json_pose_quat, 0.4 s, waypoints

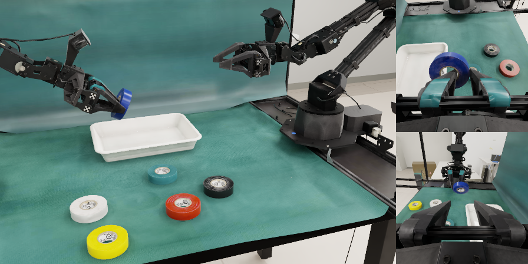R 11 -173 264, 3 100 -1, 100 -3 6, 40. L -9 83 184, -2 -87 -49, -100 2 -1, 24. Camera -870 168 480, 88 -28 -39, -31 -95 -1
{"right": {"position": [0.011, -0.173, 0.264], "rotation": [0.475, -0.495, -0.508, -0.520], "gripper": 0.040}, "left": {"position": [-0.009, 0.083, 0.184], "rotation": [0.359, 0.602, -0.618, 0.355], "gripper": 0.024}}

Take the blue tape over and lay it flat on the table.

{"right": {"position": [0.021, -0.099, 0.235], "rotation": [0.485, -0.517, -0.489, -0.508]}, "left": {"position": [-0.019, 0.002, 0.233], "rotation": [0.496, 0.499, -0.526, 0.478], "gripper": 0.000}}
